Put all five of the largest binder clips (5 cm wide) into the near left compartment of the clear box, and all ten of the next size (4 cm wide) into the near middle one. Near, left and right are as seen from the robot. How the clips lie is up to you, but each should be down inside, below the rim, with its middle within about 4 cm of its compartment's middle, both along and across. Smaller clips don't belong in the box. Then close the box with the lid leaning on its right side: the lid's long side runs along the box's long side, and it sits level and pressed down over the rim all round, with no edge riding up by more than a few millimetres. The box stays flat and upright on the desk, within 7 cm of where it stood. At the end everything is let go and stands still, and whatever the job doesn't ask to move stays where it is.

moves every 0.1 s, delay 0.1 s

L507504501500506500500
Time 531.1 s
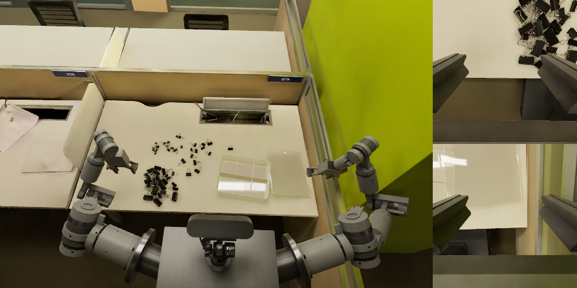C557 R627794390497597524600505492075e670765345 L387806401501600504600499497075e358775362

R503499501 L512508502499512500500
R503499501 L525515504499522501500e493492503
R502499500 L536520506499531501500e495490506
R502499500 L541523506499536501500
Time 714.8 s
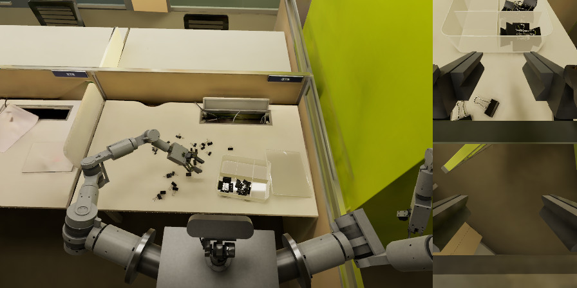C557 R668729301529584453549529582075e634621277 L483830422575564486481500402045e367751383

R499465529485472484500e456487540
R495467533483471484500e454491542
R489471536481471485500e453495544
R483476539480471486500e453500545
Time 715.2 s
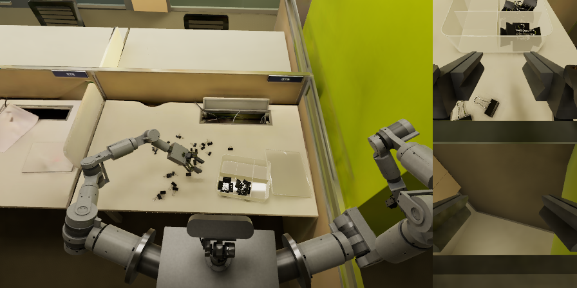C557 R666715314566561455519544588075e616617294 L483830422575564486481500402045e367751383

R478481540480471486500e452505543
R474488540479472487500e453509543
R470495538478473488500e454514542
R466502536478474489500e455517539
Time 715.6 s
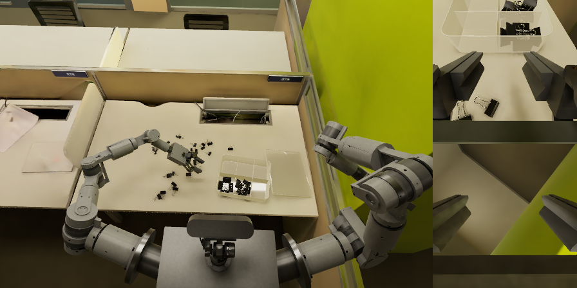C557 R656710331590535474494569572075e597620313 L483830422575564486481500402045e367751383

R464508533478475491500e457521536
R464513528478476492500e461522531
R464517523480478493500e463524528
R465519518481480494500e467524524
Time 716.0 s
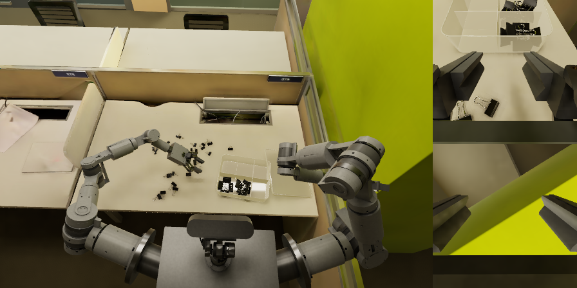C557 R641715344598520500482589542075e580629327 L483830422575564486481500402045e367751383

R468520513482482495500e471524521
R472520510484484496500e475522516
R476518506487487497500e479519513
R481515503490490498500e484516510
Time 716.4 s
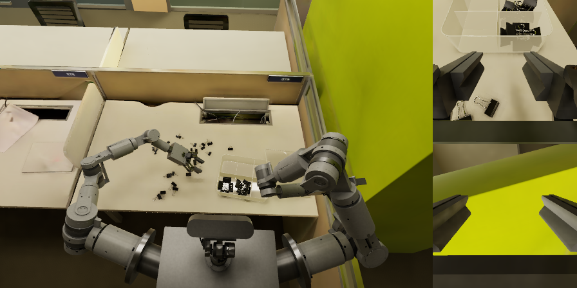C557 R629723349597517520480597515075e570637335 L483830422575564486481500402045e367751383

R486511502492493498500e488511507
R492506501496496499500e493507503
R497502500e498502501
hold
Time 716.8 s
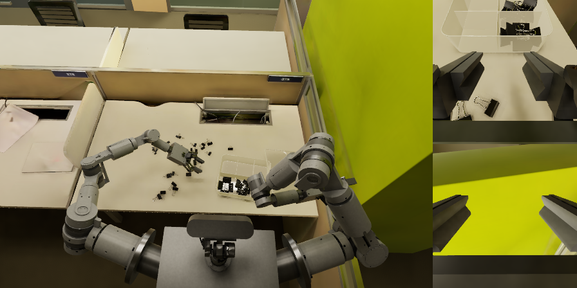C557 R625726350595518525480598506075e566641338 L483830422575564486481500402045e367751383

hold
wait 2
R500501502e500502503
R497503507498498499500e499505507
R493507515496495499500e498509512
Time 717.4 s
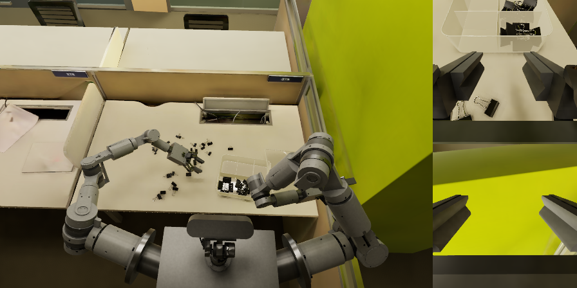C557 R624727351595517526481598505075e566643340 L483830422575564486481500402045e367751383

R490512522495492499500e498513517
R486517527494490499500e498518523
R482522531493488500500e498522527
R478528534492486500500e498527530
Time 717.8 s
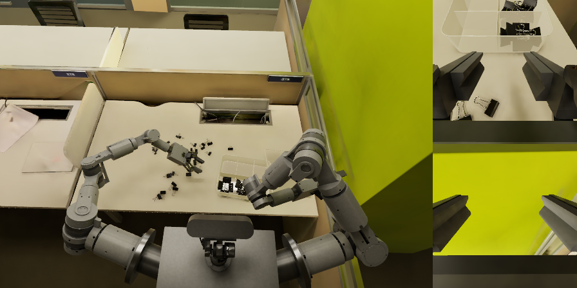C557 R619733363590519539482598494075e565650349 L483830422575564486481500402045e367751383

R473534535492485501500e498533532
R469540535492485502500e499538534
R465546534492485503500e500544534
R462551530493485504500e501549533
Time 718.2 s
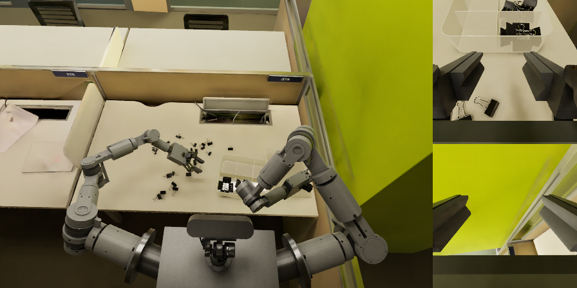C557 R606750379578527556482596478075e565666362 L483830422575564486481500402045e367751383

R461554525493486506500e502553531
R460556521494487507500e505556528
R461557515495489507500e506561525
R462556511496490508500e508563521
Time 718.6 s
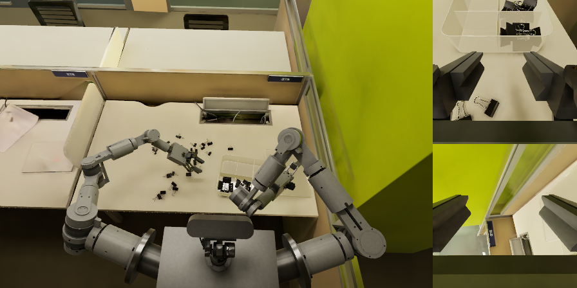C557 R589773389563539567479592466075e568690374 L483830422575564486481500402045e367751383

R467556506496493509500e511565517
R471552503498495509500e513564511
R476549499499497509500e513565506
R482547495500499508500e515566501
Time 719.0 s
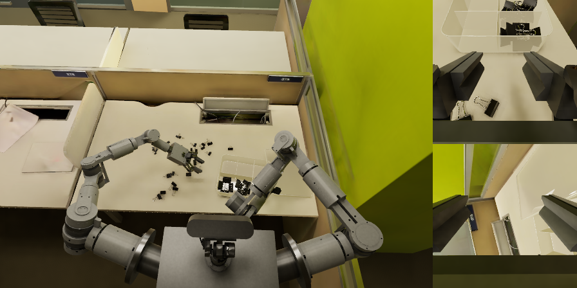C557 R576796391551549571470587461075e573717379 L483830422575564486481500402045e367751383

R488542494501502507500e516563496
R494540491501503506500e517560492
R500535490502504505500e517555489
R506531489503506504500e518551486
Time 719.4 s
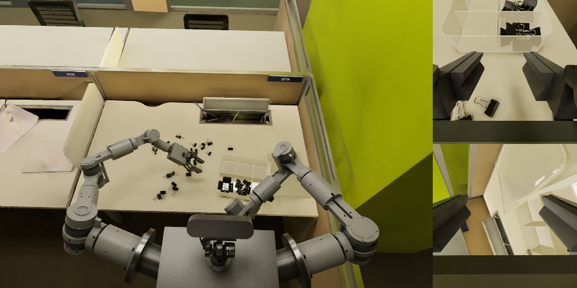C557 R572812388549551571461585465075e579742376 L483830422575564486481500402045e367751383

R510528487503507503500e518548483
R513524486502506502500e517542482
R514521486502506501500e516537482
R515517488502506500500e513531483
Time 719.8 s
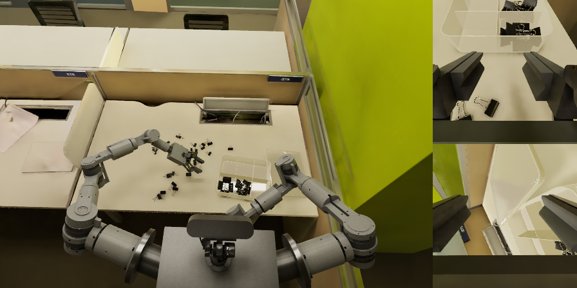C557 R577822383554550568455585473075e586760369 L483830422575564486481500402045e367751383

R514513489502505499500e511525485
R512510490502504499500e508520487
R509507492501503499500e506514490
R505504496e504508494
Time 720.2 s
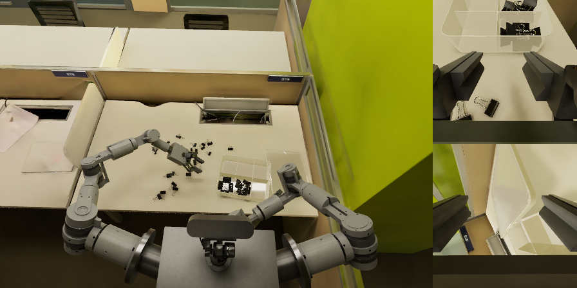C557 R582827378559547566455586478075e589769364 L483830422575564486481500402045e367751383

R502502499e501503498
hold
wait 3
R504508500504500497486
R509517501508500494486
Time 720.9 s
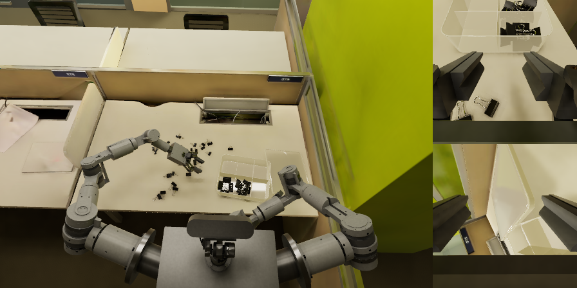C557 R584828379561544566457588481072e590773360 L483830422575564486481500402045e367751383

R514526502512499491469
R517532501514498489480
R515527502511498491477
R510521505508499493491
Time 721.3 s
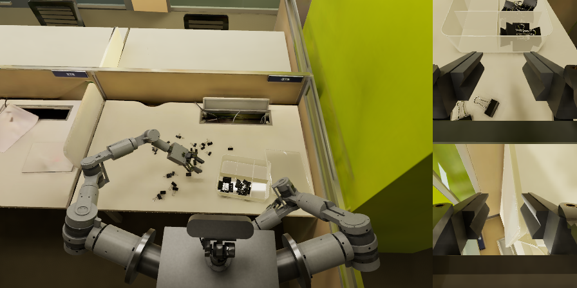C557 R591840379564523573471596496035e588780352 L483830422575564486481500402045e367751383

R504512512504499496494
R500504518
R498500518
R498500516
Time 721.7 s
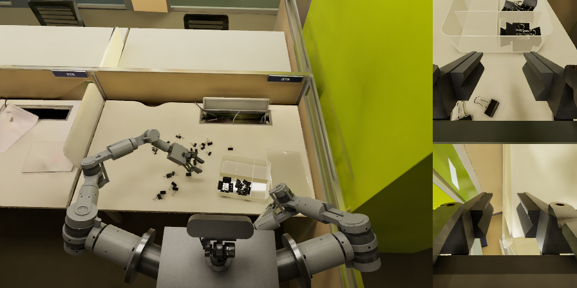C557 R591843385564518575474596499028e587782349 L483830422575564486481500402045e367751383

R499500509500500500472
R500499502500500500472e504502499
R500500500500500500483e504503498
R500500501501500501489
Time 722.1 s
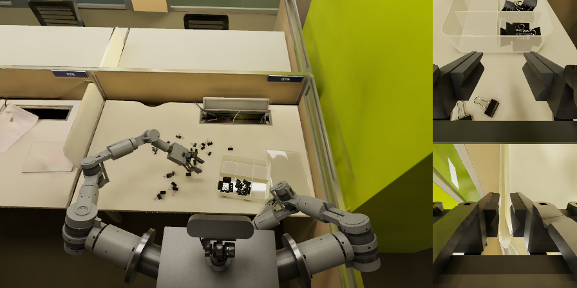C557 R590843388564519575473596499011e587781350 L483830422575564486481500402045e367751383

R500500500500500500489
R500500500500500500489
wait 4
R499491501501497496490
R498483501502495492490
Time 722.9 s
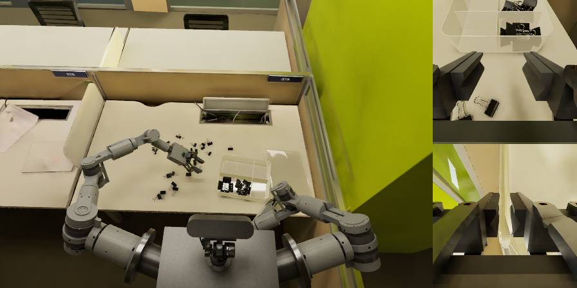C557 R591842388563517576476597499011e587781350 L483830422575564486481500402045e367751383

R494474502503493489490
R491468502504491486490
R490477502502485491490
R489487502499481496490
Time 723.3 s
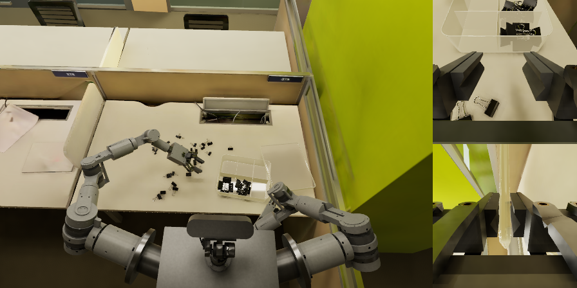C557 R587832388552505585492600499011e587780351 L483830422575564486481500402045e367751383

R488492503498479497490e518498511
R488493504498478497490e520497512
R487493502497478498490
R487494502497478497490
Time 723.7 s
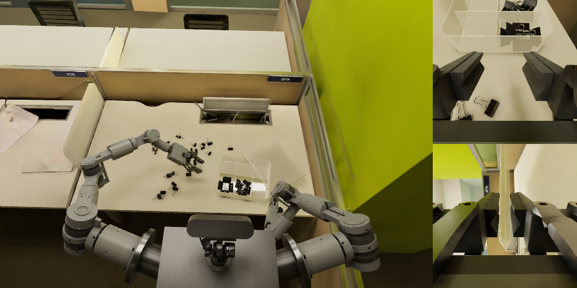C557 R582828390522507597497600493011e592778357 L483830422575564486481500402045e367751383

R487494502498478497490
R486493502498478497490
R486493502498477497490e515487518
R487494502498477497490e518485519
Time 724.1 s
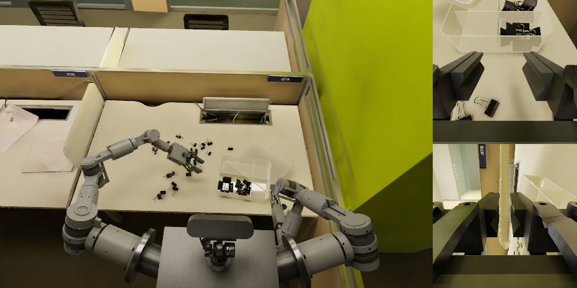C557 R575825391488510599505599490011e596772364 L483830422575564486481500402045e367751383

R488494502498478497490
R487494502498478497490
R487494501497479497490
R488494501498480497490
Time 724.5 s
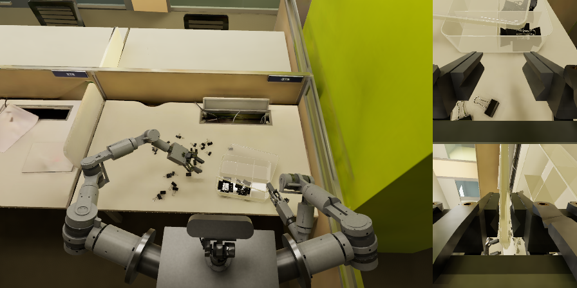C557 R570823392457515589513599489011e601764371 L483830422575564486481500402045e367751383

R491495501499485498490e508481514
R494497501499491499490e508486510
R498498501499496500490
hold
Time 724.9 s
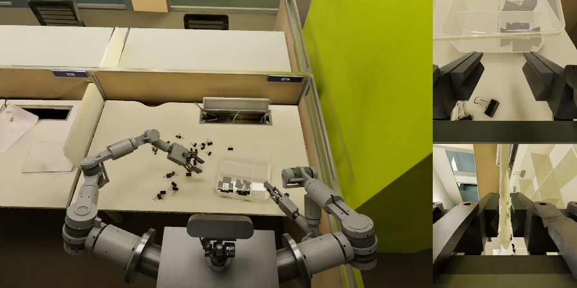C557 R567822392444517581516598490011e602758376 L483830422575564486481500402045e367751383

hold
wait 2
R503507499
R505513498500501499490
R506512497
